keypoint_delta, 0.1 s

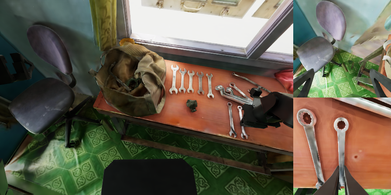R 385 488 167, 0 100 0, 98 0 -20, 8. L -392 291 265, -17 65 74, 97 0 23, 99. Base. Camera 501, 1 87 50, 100 -1 0

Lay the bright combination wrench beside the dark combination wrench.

R500500500487500506514500500 L500500500496500499504500501 B500500500
